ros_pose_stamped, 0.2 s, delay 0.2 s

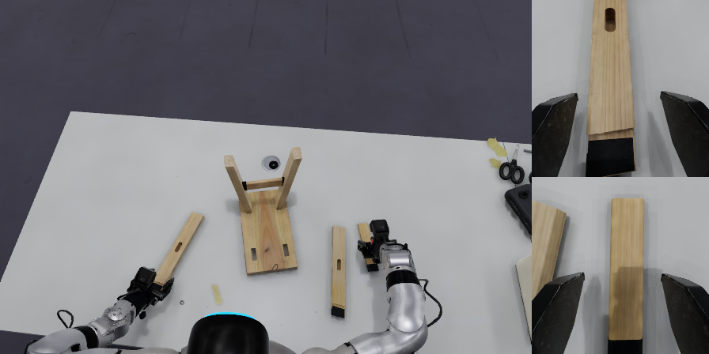R 350 -306 42, 52 9 -85, 15 -99 -2, 51. L 231 229 39, 73 -29 -62, -35 -93 1, 55. Camera -30 -50 1043, 49 3 -87, 6 -100 0
right_pose: {position: {x: 0.3499, y: -0.3056, z: 0.0416}, orientation: {x: -0.960, y: -0.070, z: -0.271, w: 0.028}}
right_gripper: {position: 0.0508}
left_pose: {position: {x: 0.2311, y: 0.2292, z: 0.0395}, orientation: {x: 0.885, y: -0.159, z: 0.429, w: 0.086}}
left_gripper: {position: 0.0553}

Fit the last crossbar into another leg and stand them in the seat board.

right_pose: {position: {x: 0.3632, y: -0.3092, z: 0.0267}, orientation: {x: -0.960, y: -0.067, z: -0.272, w: 0.021}}
right_gripper: {position: 0.0499}
left_pose: {position: {x: 0.2485, y: 0.2277, z: 0.0243}, orientation: {x: 0.885, y: -0.158, z: 0.430, w: 0.081}}
left_gripper: {position: 0.0563}
